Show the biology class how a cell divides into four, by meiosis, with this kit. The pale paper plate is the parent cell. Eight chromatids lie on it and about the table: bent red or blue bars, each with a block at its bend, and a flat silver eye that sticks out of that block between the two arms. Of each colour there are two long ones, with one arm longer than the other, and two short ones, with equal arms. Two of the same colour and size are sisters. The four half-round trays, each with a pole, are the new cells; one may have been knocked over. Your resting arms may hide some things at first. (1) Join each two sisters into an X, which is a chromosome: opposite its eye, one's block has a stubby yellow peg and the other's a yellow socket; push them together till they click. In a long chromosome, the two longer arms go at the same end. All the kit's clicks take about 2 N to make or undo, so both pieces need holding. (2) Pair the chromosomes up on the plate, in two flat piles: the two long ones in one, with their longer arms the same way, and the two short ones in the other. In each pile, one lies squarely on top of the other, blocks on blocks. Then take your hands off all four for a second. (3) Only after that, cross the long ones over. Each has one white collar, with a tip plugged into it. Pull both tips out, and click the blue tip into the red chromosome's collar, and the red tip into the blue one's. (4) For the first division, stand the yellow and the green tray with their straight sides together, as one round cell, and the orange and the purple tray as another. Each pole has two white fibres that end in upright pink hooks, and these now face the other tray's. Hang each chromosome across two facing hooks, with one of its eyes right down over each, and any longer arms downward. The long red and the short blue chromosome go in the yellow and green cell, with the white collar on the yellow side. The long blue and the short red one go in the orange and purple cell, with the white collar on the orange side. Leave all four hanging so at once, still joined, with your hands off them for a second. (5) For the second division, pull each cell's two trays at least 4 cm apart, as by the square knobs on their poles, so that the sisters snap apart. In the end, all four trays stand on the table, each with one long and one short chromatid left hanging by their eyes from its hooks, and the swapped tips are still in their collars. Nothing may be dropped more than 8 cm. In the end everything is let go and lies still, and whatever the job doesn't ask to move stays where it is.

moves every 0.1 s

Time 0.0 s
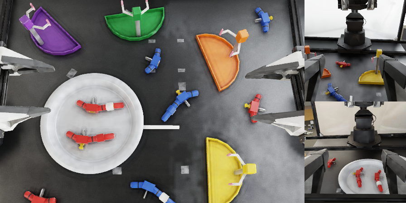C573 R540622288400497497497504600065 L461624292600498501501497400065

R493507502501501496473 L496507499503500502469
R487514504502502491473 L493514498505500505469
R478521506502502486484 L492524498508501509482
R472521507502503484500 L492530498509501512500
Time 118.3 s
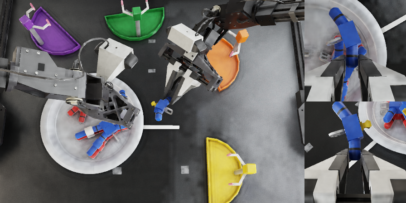C573 R509679303448545428428522566013 L480682298521598507587485452014

R475514504501487507490
R478509504501489507490
R480505503501491506490
R482501504501492506490
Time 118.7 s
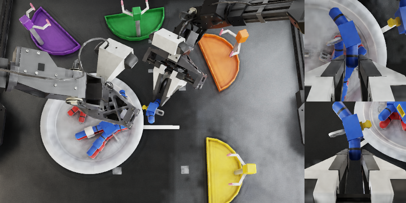C573 R503687303458543420418519554013 L480682298521598507587485452014

R484499502501493506490
R488495502501496505490
R488492503501498505490
R486490503501498505490
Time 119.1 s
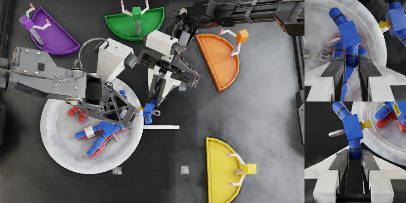C573 R501690304461542418415518550013 L480682298521598507587485452014

R485490504501499505490
R485490503501499505490
R486490503501499504490
R489490502501499504490
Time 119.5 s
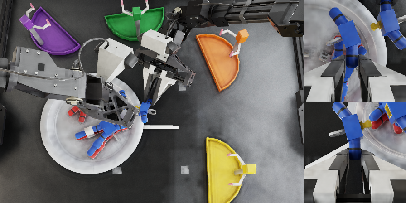C573 R498690305462542418414517548013 L480682298521598507587485452014

R491489501501500504490
R492488501501500504490
R493488502501500504490
R493487502500500503490
R493488501500500503490
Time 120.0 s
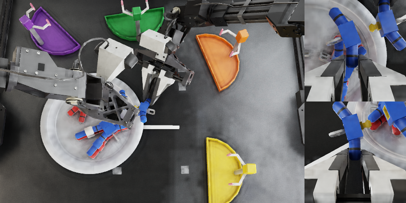C573 R497690305462542417414516548013 L480682298521598507587485452014

R494489501501500503490
R496492500
R497493501
R497493501
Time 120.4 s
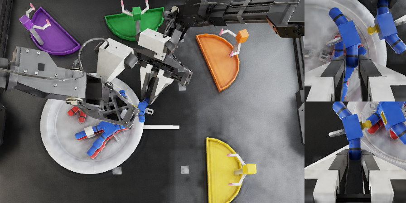C573 R496689305462542417413515548013 L480682298521598507587485452014

R498494501
R500497501
hold
hold
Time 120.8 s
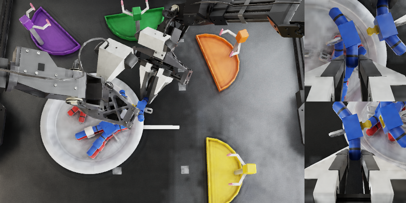C573 R496687305461542418413514548013 L480682298521598507587485452014

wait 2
R500499502500501501490
R499498504501501501490
R497499503
R495500502
R494500503
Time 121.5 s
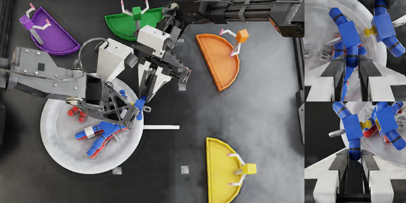C573 R495686306460542418413512549013 L480682298521598507587485452014

R495502502
R497503501
R500505500
R500506500
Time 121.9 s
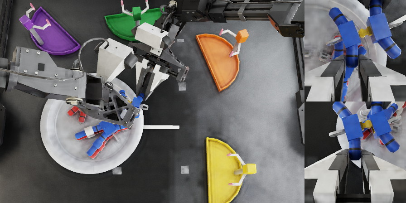C573 R493685306459542419414511549013 L480682298521598507587485452014

R501506499
R500506499
R502507499
R501505499
R500503499
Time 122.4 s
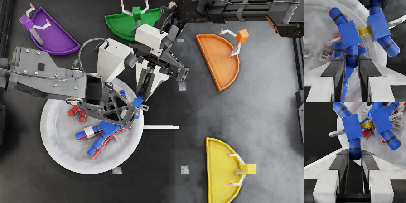C573 R494687306460542419414512549013 L480682298521598507587485452014

hold
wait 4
R499501500500500501490
R497502501
R497502501
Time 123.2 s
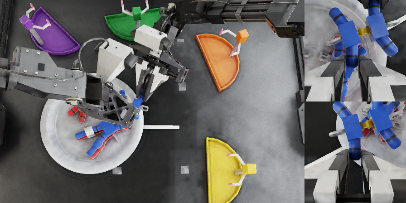C573 R493687306460542418414513549013 L480682298521598507587485452014

R496500502
R495499503
R496500502
R496499502
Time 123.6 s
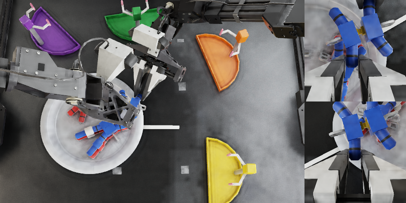C573 R492687307460542418413512548013 L480682298521598507587485452014

R496499502
R495499503
R494499503
R492499504
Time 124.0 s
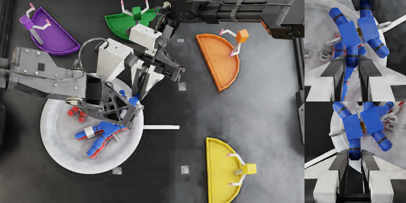C573 R490687307461542418413512548013 L480682297521598506587485452014

R491498504
R494499503
R496498503
R496499503
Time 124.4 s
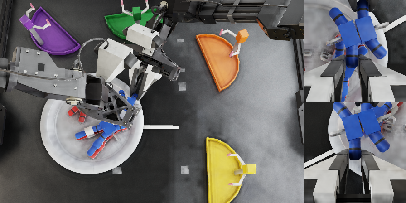C573 R490688307462542418413512547013 L479682297520598506587485453014

R497498503
R497499503
R497498503
R497498503
R497498502
R498497502
R499496502
R498495502
R499494501
R498494502
R497494502
R496495502
R497496502
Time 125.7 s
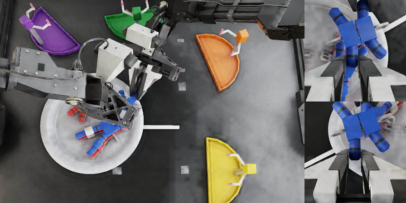C573 R490688307462542418413513547013 L479682298520598507587485452014

R496498503
R496498503 L502499499
R496498502
R496498502 L502499500
R497499502 L502499499
R497498503 L502499500
R497497503 L502499500
R497498502 L502499500
R497498502 L502499500
R497498502 L502499500
R498497502 L502499500
R499496502501502502490 L502499500
R500495502 L502499500
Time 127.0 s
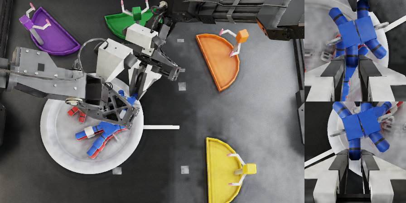C573 R489688307462542418413512547013 L479683298520598507587485452014

R500495502 L502499500
R499495502 L502499500
R499494503 L502499500
R498495503 L502499499
R497496503 L503499500
R497497503 L502499500
R497498502 L502499500
R497498502 L502499499
R497497502 L502499500
R497498503 L503499499
R497497503 L502499500
R497498502 L503499499
R497497502 L502499500
R497497502 L502499500
R497497502 L503499500
R502497500 L502499500
R508497499 L502499500
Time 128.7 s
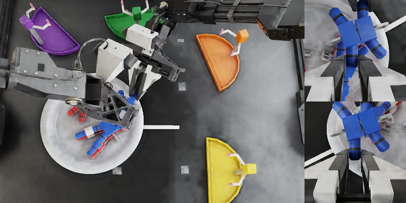C573 R489688307461542418413512548013 L479683297520598507587485452014

R512497496 L502499500
R514498496 L502499500
R514498497
R514499496
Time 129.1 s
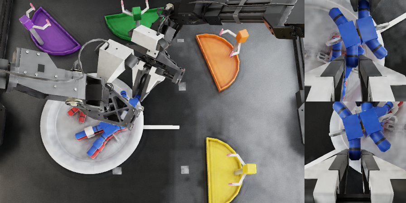C573 R491687306458542419414511550013 L480682297522597506586484452014

R515500496 L498500501
R515500497 L498501501
R509499498
R504496501
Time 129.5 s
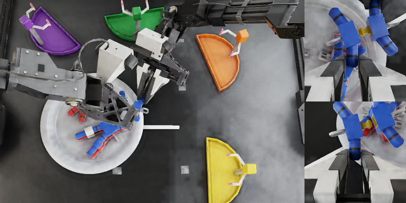C573 R494688305459542419414512549013 L480682297521598506586485452014

R501496503
R500496502
R500496502
R501497502
